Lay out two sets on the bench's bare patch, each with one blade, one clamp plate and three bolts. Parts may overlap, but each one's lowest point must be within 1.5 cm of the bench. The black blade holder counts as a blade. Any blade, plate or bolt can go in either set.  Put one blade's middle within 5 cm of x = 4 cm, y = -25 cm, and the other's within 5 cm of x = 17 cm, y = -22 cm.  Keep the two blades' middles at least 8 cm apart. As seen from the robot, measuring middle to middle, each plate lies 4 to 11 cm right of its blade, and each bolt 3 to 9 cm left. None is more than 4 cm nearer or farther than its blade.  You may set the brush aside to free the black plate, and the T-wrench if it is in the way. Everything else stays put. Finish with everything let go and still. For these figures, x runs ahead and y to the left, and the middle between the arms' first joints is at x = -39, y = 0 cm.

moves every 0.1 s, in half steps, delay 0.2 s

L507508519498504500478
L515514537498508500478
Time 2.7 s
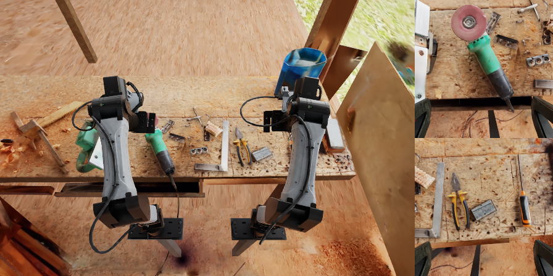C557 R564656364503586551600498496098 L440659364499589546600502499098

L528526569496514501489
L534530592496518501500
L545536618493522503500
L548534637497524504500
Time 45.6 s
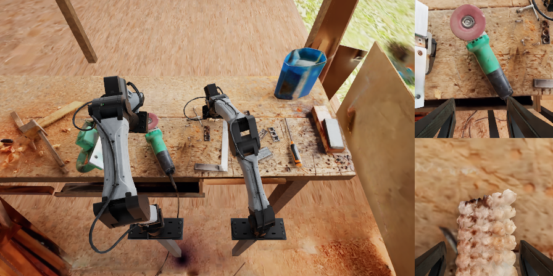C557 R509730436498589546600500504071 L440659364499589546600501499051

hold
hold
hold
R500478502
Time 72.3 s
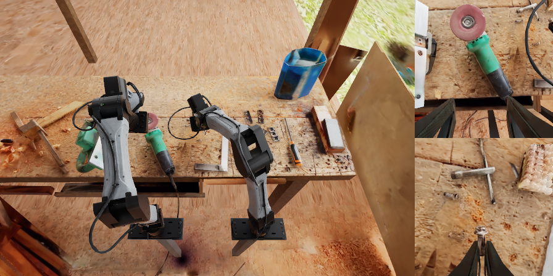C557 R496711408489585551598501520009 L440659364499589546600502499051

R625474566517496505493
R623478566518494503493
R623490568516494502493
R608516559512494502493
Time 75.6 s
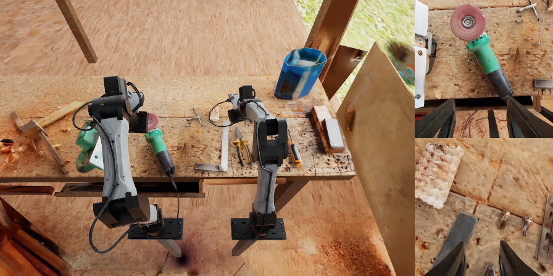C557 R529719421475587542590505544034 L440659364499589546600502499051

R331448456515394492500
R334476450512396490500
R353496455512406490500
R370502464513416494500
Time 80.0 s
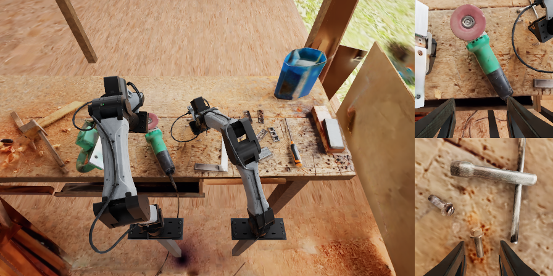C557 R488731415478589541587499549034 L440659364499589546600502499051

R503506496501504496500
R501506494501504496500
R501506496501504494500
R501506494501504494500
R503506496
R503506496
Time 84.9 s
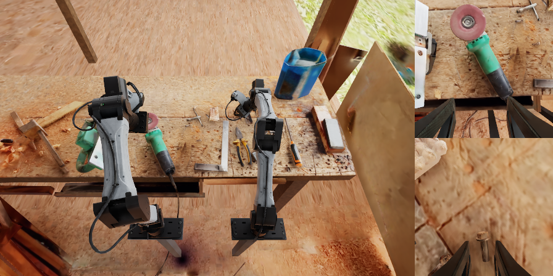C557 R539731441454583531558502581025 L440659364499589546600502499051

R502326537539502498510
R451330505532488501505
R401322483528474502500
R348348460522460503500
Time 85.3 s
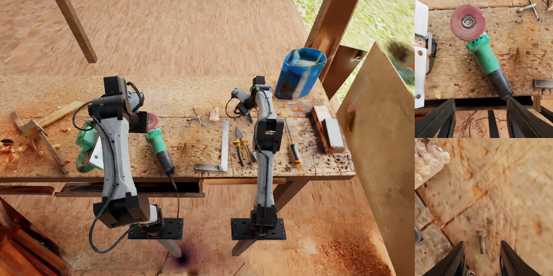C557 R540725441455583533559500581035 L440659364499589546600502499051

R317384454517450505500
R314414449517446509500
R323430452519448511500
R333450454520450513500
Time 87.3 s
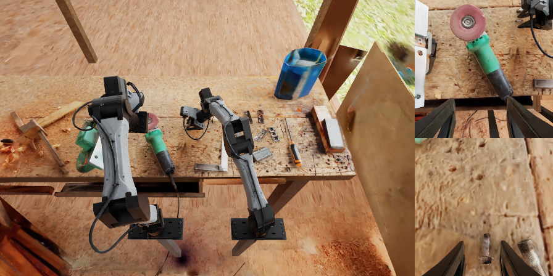C557 R475730417433574503501497600035 L440659364499589546600502499051

R508506501505502493500
R510506502505502493500
R510506502504502490500
R510506502504502490500
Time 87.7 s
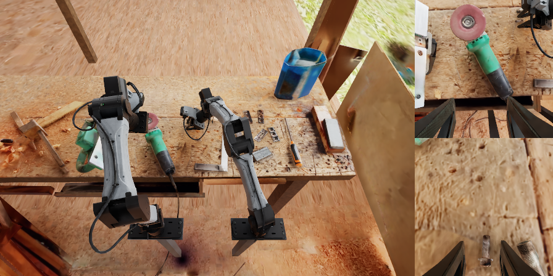C557 R475730417432574503500496600035 L440659364499589546600502499051

R510506502504502490500
R510506502504502490466
R510506502504502490466
R512504504504502490488
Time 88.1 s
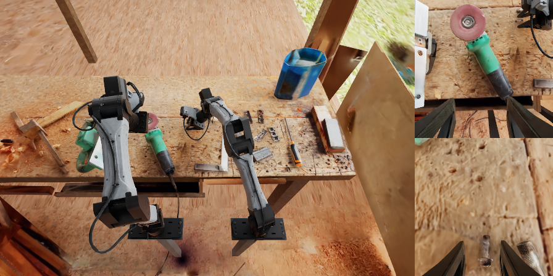C557 R475730417432574503500496600024 L440659364499589546600502499051

R512504504504502490489
R512504504504502490489
R511504506505502491490
R497448518510500500490
R483392530515500508490
R491368533517500509490
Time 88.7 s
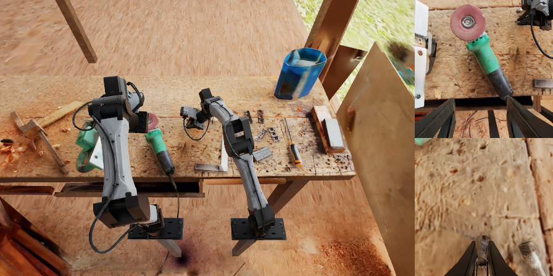C557 R475730417433574503500497600012 L440659364499589546600502499051

R497358532518498513490
R553384510513498510490
R601408499513498508490
R647420492511498508490
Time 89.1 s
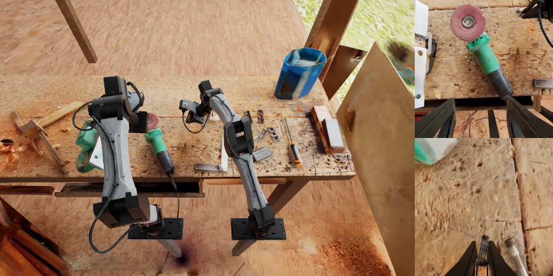C557 R476719418434575503500496600012 L440659364499589546600502499051

R661400492517498511490
R653392493522494512490
R642398487522490512490
R638414487524488512490
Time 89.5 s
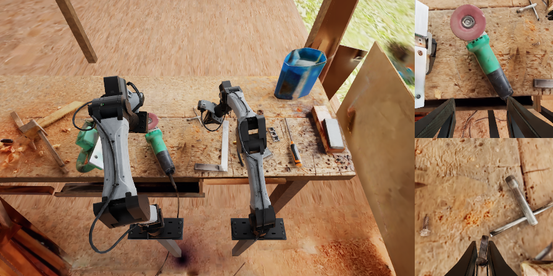C557 R501719416436577500504503600012 L440659364499589546600502499051

R639424489524490512490
R641434491527490510490
R642440496529490509490
R619470504531490507490
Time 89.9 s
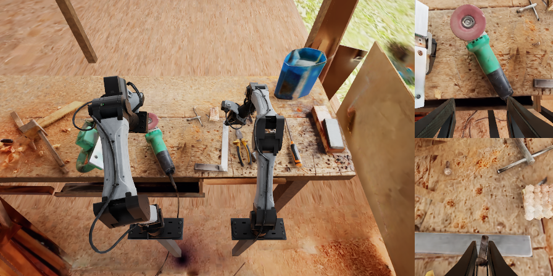C557 R527716411435576497504507600012 L440659364499589546600502499051

R597508511529492507490
R551544508519492505490
R517564505514492504490
R500554502507494505490
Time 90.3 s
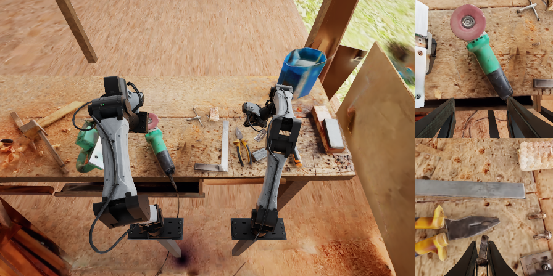C557 R548717409434575502502500600012 L440659364499589546600502499051

R496536501505496505490
R497520506508498503490
R496510510508500503490
R496504510508500503490
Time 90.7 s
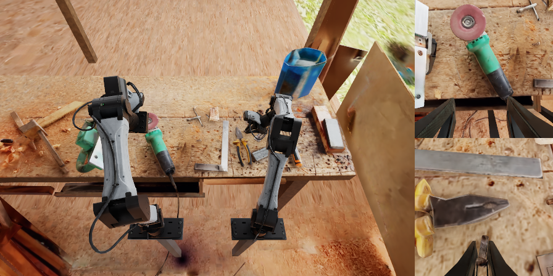C557 R550729408434575501500499600012 L440659364499589546600502499051

R497504508506500503490
R497504506506500503514
R499506504504500501515
R502506502502500500511
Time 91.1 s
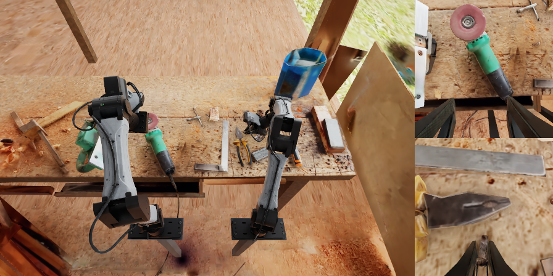C557 R549730408432574502500497600013 L440659364499589546600502499051

R502506498
R504506499
R504506499
R504508499
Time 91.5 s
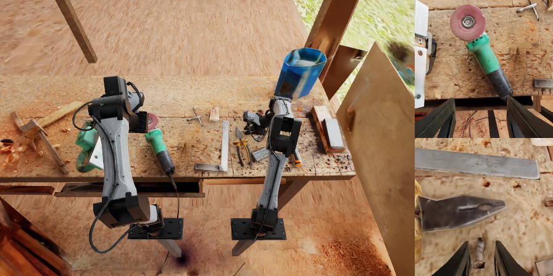C557 R548730409431572504500495600025 L440659364499589546600502499051

R504508499
R504508499
R504508499
R506458515509500495500
R505406531515500496500
R505370533517500497520
R504346541523500497520
R461356518517498495510
R421366502514496490500
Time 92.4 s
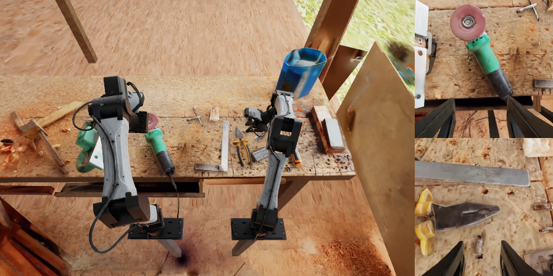C557 R549721410432574502500497600040 L440659364499589546600502499051

R366398479506494487500
R333406468507496483500
R324428461505498481500
R328450457501502480500
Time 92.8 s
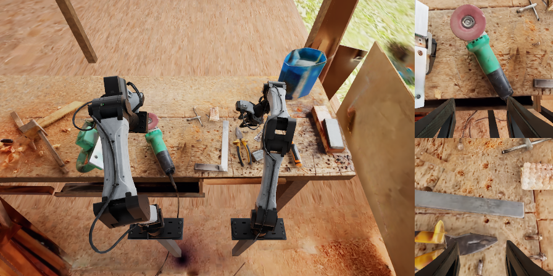C557 R536711408437577499494497600045 L440659364499589546600502499051

R340474459497504479500
R348486460497506479500
R381508470500508484500
R410530478502510488500
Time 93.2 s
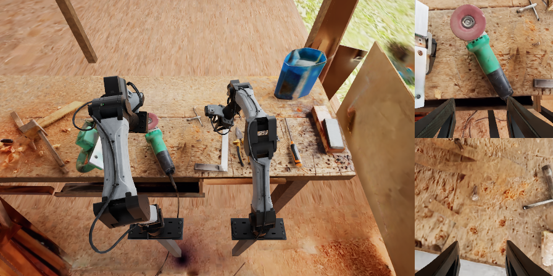C557 R505711401447585492486500599045 L440659364499589546600502499051

R455542487501510494500
R486546498502510498500
R500536502502508500500
R500526502502506502500
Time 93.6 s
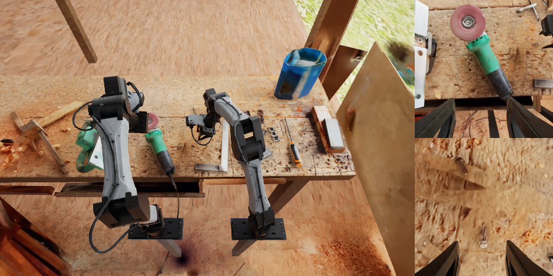C557 R490722396454588492486502599045 L440659364499589546600502499051

R499512504
R500508502
R499504504
R497500506
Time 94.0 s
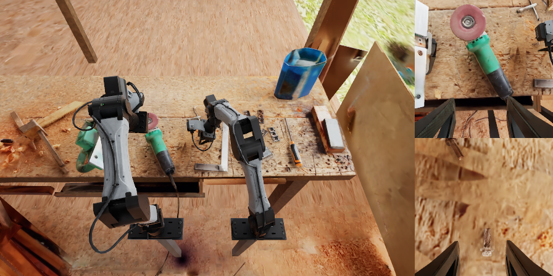C557 R491729395455589492487502599045 L440659364499589546600502499051

R497502508503502505500
R497508506
R500508502
R502508500
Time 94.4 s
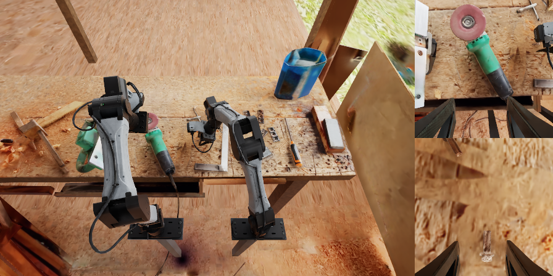C557 R491731395454589493487501599045 L440659364499589546600502499051

R502508500
R502508500
R502508500
R502508500
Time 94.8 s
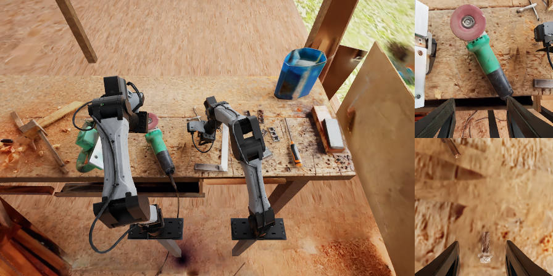C557 R491731395454588494488501599045 L440659364499589546600502499051

R502508500
R502508500
R502508500498502500460
R502508500498502500460
R502506500498502500479
R504506501500502498490
R504508503500502498490
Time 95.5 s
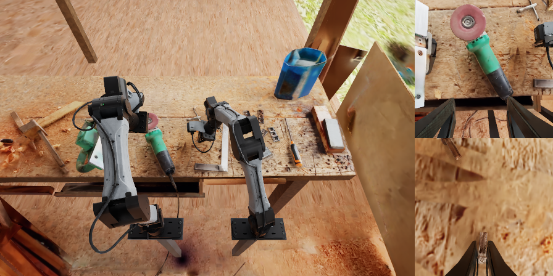C557 R490731395453588493488501599012 L440659364499589546600502499051

R504508501500502498490
R496456516506502501490
R486406528513500506490
R495378536517500507490
R501360547521500511490
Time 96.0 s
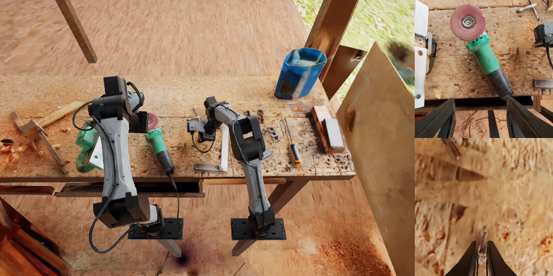C557 R491730395454588492488502599012 L440659364499589546600502499051

R554380543519500509490
R607396551519500509490
R648414553519500509490
R655420560523498510490
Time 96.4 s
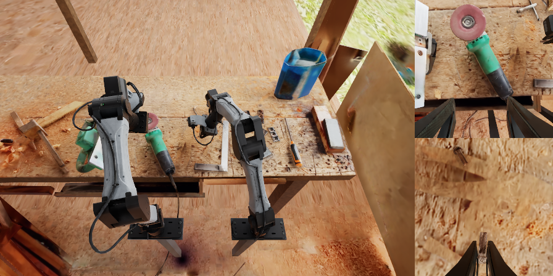C557 R496721396456589490488506599012 L440659364499589546600502499051

R647436555523492508490
R642452552521490507490
R644476549517490507490
R649488547516490504490
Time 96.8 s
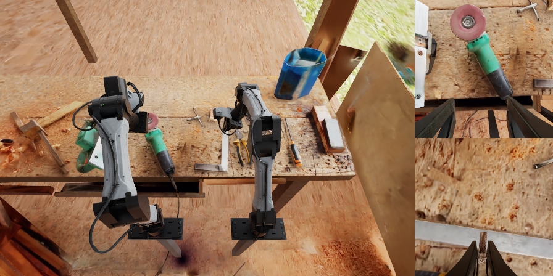C557 R524715402455589491492506600012 L440659364499589546600502499051

R637498545522490503490
R623504543528490502490
R581520529520490501490
R545534521510492502490
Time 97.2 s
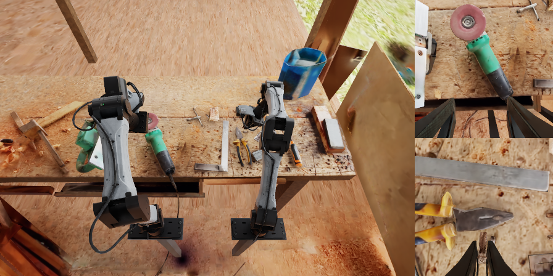C557 R549718407454588491492506600012 L440659364499589546600502499051

R520534517508494501490
R505528517510496502490
R502512516512498502490
R499506508508498503490
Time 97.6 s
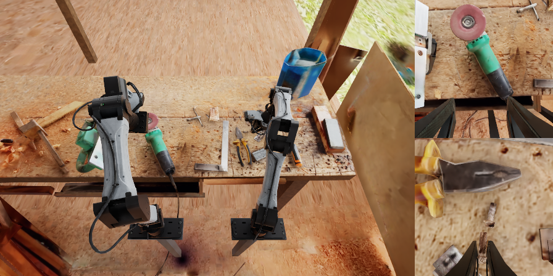C557 R557728408454588491489505599012 L440659364499589546600502499051

R498498510508498501490
R497502506506500503490
R499504506506500501515
R499506506504500501515
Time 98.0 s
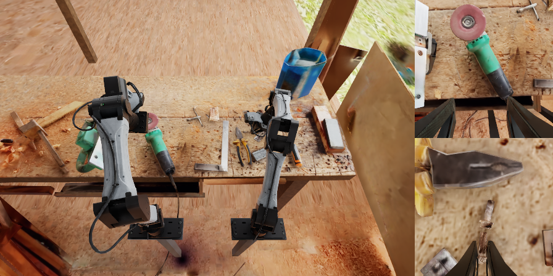C557 R557731408453588491489504599012 L440659364499589546600502499051

R499506506504498499512
R501506504
R501506504
R501506504
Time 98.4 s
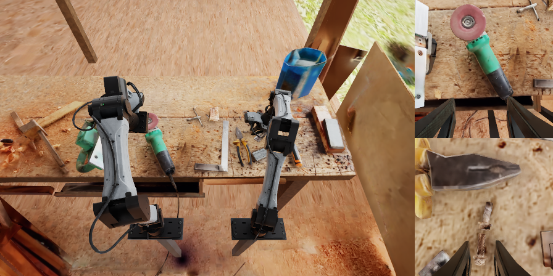C557 R557731408452587493489502599025 L440659364499589546600502499051

R501506504
R501506504
R501506504
R501504504
R503456521512500498500
R504408537523500495500
R506376539533500495522
R502358537541500496522
R468350513535496499510
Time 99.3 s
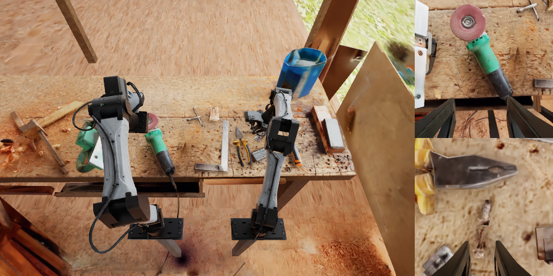C557 R558727409453588494489500599031 L440659364499589546600502499051

R438330498535492499500
R388356481520486501500
R350392465506482503500
R334432458495482503500
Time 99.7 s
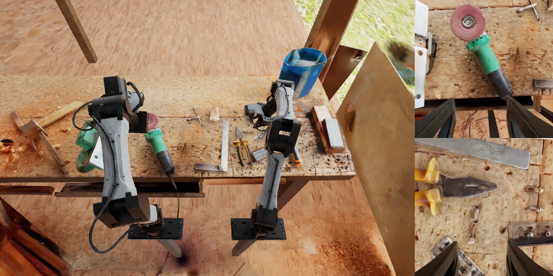C557 R554713410455590502485490598047 L440659364499589546600502499051

R335452454492484501500
R343454456496486499500
R347450456500488498500
R349450458506488499500
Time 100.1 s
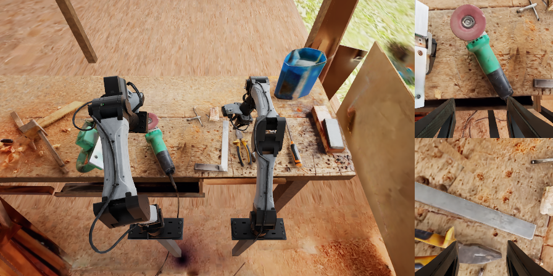C557 R527710403457589489471498596047 L440659364499589546600502499051

R348450462512490500500
R346454462514490502500
R348458460514490504500
R350468463512488504500
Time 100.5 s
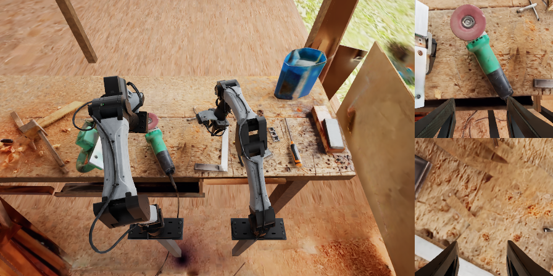C557 R501712395462590480459503591047 L440659364499589546600502499051

R353478467512490504500
R379508481511492506500
R407540488507496505500
R450552496
